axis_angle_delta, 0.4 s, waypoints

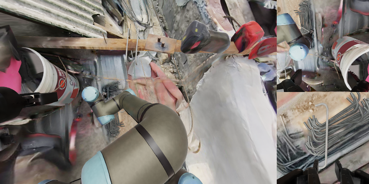R 494 183 47, 17 2 -99, -86 49 -14, 36. L 374 278 517, 46 3 -89, -1 100 2, 88. Camera 209 10 887, 38 -10 -92, -12 -99 6

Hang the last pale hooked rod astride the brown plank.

right position: 1.3 0.2 -8.4; rotation: 0.27 0.93 -0.25 0.2; gripper: 3.6
left gripper: 8.8
